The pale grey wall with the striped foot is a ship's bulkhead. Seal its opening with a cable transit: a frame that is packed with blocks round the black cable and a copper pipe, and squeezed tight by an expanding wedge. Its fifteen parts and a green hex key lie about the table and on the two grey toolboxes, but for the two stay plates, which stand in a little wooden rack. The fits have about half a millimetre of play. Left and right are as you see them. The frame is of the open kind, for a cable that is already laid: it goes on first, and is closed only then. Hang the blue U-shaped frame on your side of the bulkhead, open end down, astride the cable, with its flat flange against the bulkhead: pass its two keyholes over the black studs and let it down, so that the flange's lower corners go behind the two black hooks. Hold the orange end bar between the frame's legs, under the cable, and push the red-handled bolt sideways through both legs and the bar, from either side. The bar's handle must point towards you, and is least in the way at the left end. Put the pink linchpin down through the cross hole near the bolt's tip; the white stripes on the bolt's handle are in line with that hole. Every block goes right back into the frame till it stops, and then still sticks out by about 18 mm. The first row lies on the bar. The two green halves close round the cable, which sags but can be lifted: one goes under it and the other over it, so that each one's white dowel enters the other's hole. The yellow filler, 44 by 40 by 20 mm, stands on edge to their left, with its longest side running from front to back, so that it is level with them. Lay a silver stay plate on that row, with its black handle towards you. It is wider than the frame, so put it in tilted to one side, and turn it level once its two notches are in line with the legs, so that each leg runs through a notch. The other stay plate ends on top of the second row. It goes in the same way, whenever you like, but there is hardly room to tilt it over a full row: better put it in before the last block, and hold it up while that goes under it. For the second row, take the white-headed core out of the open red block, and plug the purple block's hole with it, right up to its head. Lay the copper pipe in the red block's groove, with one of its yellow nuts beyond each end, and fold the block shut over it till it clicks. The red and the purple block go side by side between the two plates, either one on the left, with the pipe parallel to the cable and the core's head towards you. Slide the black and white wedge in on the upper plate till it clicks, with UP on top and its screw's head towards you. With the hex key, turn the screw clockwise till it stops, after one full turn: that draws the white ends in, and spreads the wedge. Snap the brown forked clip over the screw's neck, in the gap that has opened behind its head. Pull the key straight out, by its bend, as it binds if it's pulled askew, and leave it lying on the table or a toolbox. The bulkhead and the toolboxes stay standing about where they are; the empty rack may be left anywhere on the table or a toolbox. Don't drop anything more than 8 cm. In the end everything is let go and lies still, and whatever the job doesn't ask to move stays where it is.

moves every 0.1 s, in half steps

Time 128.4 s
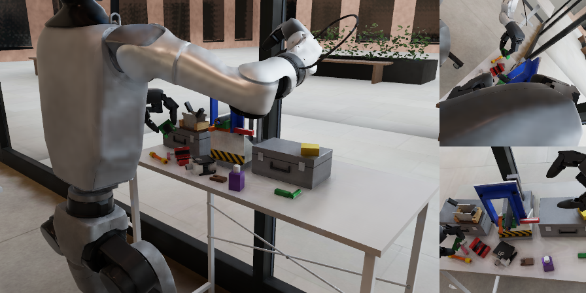C517 R524520464424538552521439576051e513526392 L463568509545589489588458524040e408511498

R442550513512460572505 L558428426435524440490
R442550513512460572505 L554426429435522440490
R441550512512462572505 L553424430436522439490
R440552513513462573505 L553422433436522439490
R438552511513462573505 L550422435436522439490
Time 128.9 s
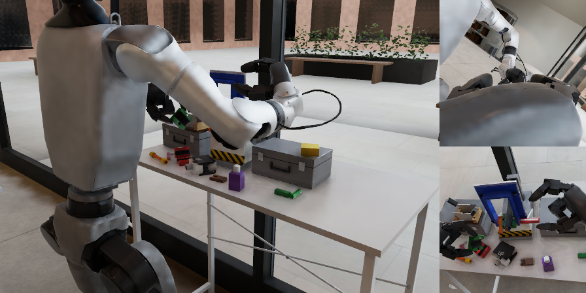C517 R513531468406491531531446578051e508539400 L472557495567554449574442535040e409516498

R438552511513462573505 L547422438436520439490
R444544509511468562505 L544422441437520440490
R450538507509472553505 L541422440437520440490
R469522504505482530505 L541422443437520440490
R482508500505488514505 L539422445436520439490
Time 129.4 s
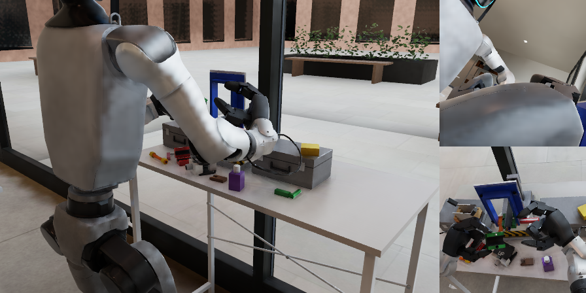C517 R503540470415448511538455581051e499549408 L483543479565489424555437556040e420529495

R489500499503494503505 L533430455443516446490
R489496502501494502505 L525438465452514454490
R489496502503494500505 L512458484471506472490
R489496502503494500505 L505474496487502485490
R490496501503496500505 L498486504495498494490
